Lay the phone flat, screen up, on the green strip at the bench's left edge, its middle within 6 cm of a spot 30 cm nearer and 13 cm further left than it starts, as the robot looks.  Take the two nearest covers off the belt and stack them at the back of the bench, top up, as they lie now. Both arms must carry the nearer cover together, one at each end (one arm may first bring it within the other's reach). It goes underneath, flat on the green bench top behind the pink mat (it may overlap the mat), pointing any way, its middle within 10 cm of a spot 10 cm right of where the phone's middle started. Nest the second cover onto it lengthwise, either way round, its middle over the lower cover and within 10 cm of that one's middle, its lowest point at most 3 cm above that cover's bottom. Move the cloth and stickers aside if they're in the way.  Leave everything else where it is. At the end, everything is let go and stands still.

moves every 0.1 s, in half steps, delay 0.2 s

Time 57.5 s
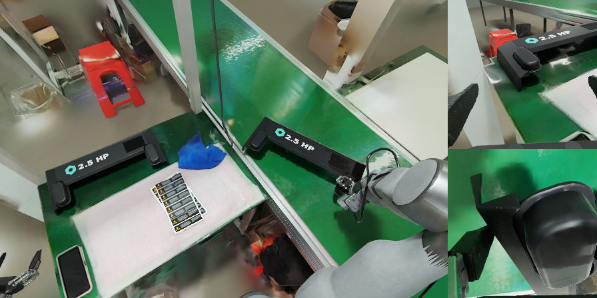C558 R615722335515591539434480573080e573577266 L340702278493525597600499508099e391657131

R498498506
R499498504
R499498504
R499498504
R499498504
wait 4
R502500475501486496490
R503502448502472494490
R498508427499470497490
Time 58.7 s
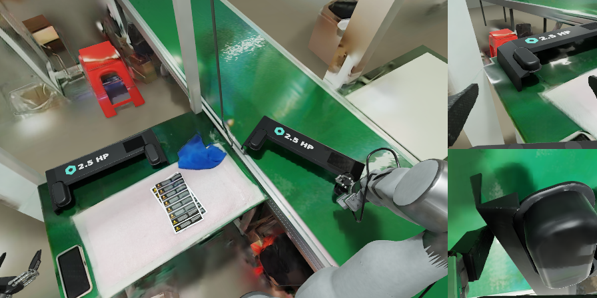C558 R615721336514590542431479569080e573576265 L340702278493525597600499508099e391657131

R495508430500470500490
R484504448500470500490
R475504455500470500490
R451502477500470500490
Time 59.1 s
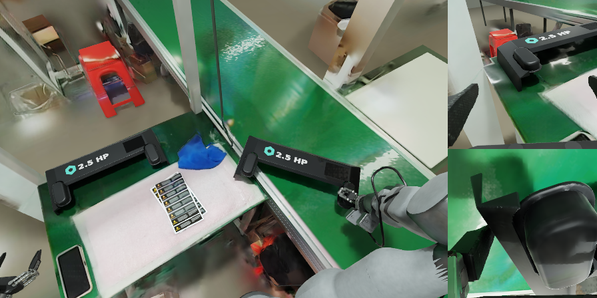C558 R613722324505589545416480550080e574575260 L340702278493525597600499508099e391657131

R432502493497470501490
R442502501497478501490
R443504505498480499490
R435504509498478499490
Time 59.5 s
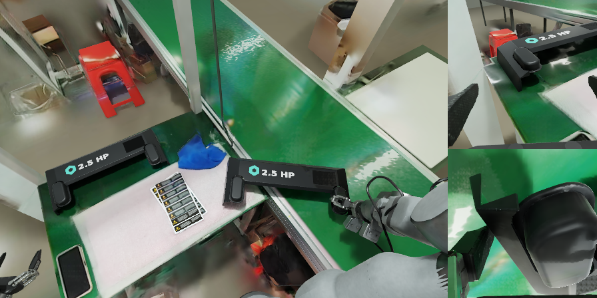C558 R602722322496589545407480532079e573574257 L340702278493525597600499508099e391657131

R426504510497478501490
R428504511498478499490
R428504513498476499490e499498497
R428504511498476499490e505500498
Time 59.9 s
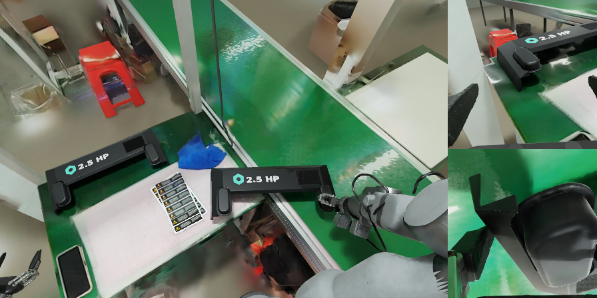C558 R590721326490589545404480518079e571573257 L340702278493525597600499508099e391657131

R428502513497478501490
R426504512497476501490
R430504512498478499490
R432504512498480499490
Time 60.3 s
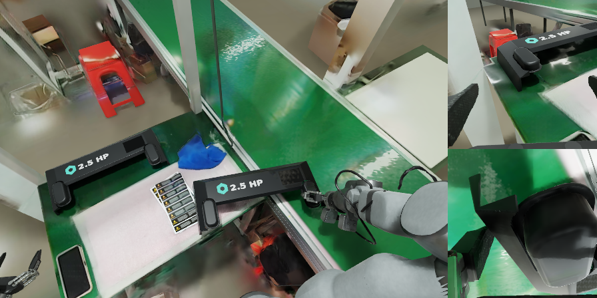C558 R575721329483589542402480502079e570573257 L340702278493525597600499508099e391657131

R430502512498482499490e508502503
R431502510498484499490e512504502
R428498511500488500490
R425498510500490500490
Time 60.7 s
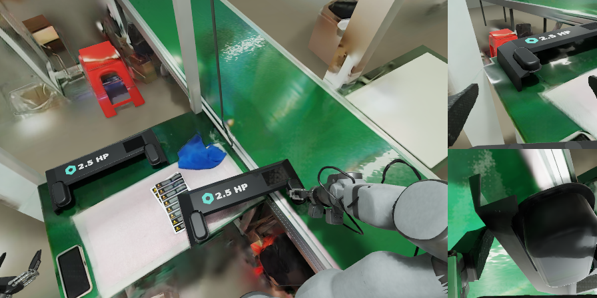C558 R562721333478589539402481490079e569573258 L340702278493525597600499508099e391657131

R428502505498490499490
R429502503496490499490e507504511
R430500505498492499490e513506511
R426496510499494502490
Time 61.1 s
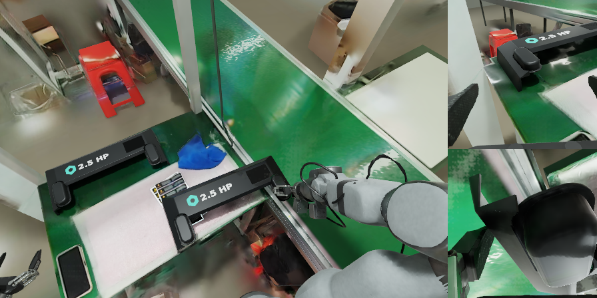C558 R548720335477590538403482484079e568573260 L340702278493525597600499508099e391657131

R426498510500494500490
R429500509498492499490
R430498507498492499490e507508522
R432496508e512510521
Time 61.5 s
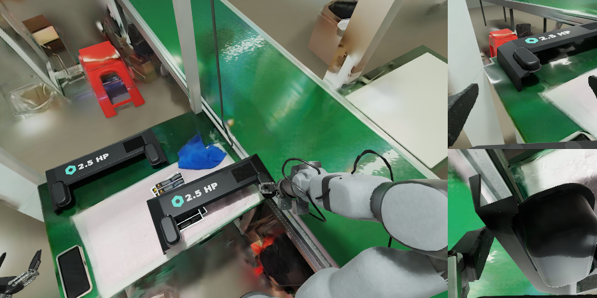C558 R533719338474589537404480480079e567574262 L340702278493525597600499508099e391657131

R425496503499496502490
R427496502500494500490
R430496499
R429494498e496508524
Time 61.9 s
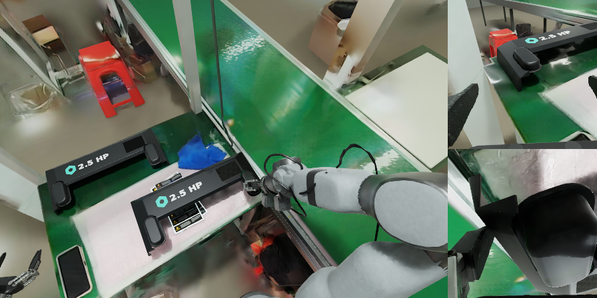C558 R520718339473589536405480478079e566575266 L340702278493525597600499508099e391657131

R429494496e505512527
R426492500
R424488505
R432488508e486510527
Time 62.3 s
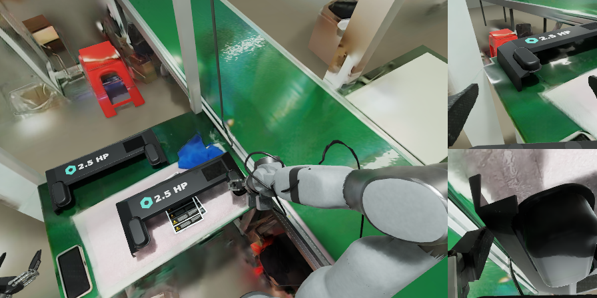C558 R506716339473589536405481477079e563576270 L340702278493525597600499508099e391657131

R433486515500496500490e496514535
R431484522
R434482530
R438482533e486516535
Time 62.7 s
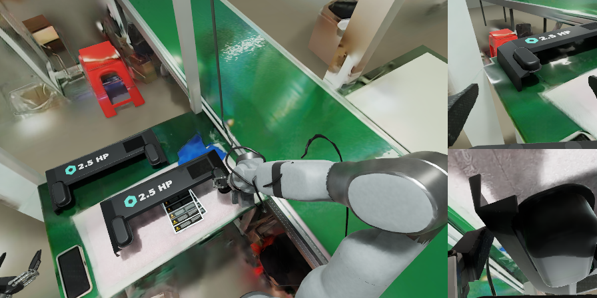C558 R492713341473590535405481476079e559578275 L340702278493525597600499508099e391657131

R439482536e490522541
R437482535
R436482537
R436486537e475524540
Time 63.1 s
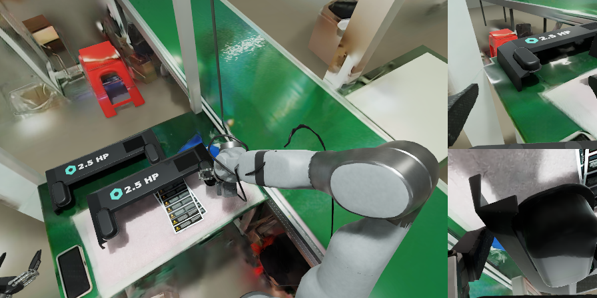C558 R480710348473589536405481476079e554581281 L340702278493525597600499508099e391657131

R438488538e484530545
R434492536
R434494538499498502490
R438496538e471534541
